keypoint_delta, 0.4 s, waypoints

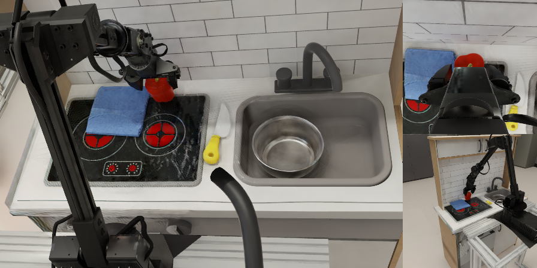R -187 635 580, 3 93 36, 100 0 -7, 56. Camera 754, -14 80 58, 99 17 0

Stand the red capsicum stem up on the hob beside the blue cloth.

R501511504504501501495501501
